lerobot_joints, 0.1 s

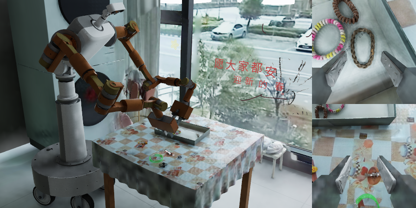R joints 10 51 15 -86 67 48 -10, 502 -109 99, 16 50 -85, 95 -30 0, 34. L joints 7 82 -71 -66 -49 99 90, 441 192 28, -32 -42 -85, -80 60 0, 48. Camera 999 -1677 881, -32 88 -34, 94 34 0
{"right_j1.pos": 9.9, "right_j2.pos": 51.5, "right_j3.pos": 14.6, "right_j4.pos": -86.2, "right_j5.pos": 67.4, "right_j6.pos": 47.7, "right_j7.pos": -10.4, "right_grip.pos": 40, "left_j1.pos": 7.4, "left_j2.pos": 82.0, "left_j3.pos": -70.8, "left_j4.pos": -65.6, "left_j5.pos": -49.4, "left_j6.pos": 99.4, "left_j7.pos": 90.3, "left_grip.pos": 57}

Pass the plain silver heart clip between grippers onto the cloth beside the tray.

{"right_j1.pos": 9.9, "right_j2.pos": 51.5, "right_j3.pos": 14.6, "right_j4.pos": -86.2, "right_j5.pos": 67.4, "right_j6.pos": 47.7, "right_j7.pos": -10.4, "right_grip.pos": 39, "left_j1.pos": 7.3, "left_j2.pos": 81.8, "left_j3.pos": -71.2, "left_j4.pos": -67.7, "left_j5.pos": -49.7, "left_j6.pos": 100.8, "left_j7.pos": 88.8, "left_grip.pos": 56}
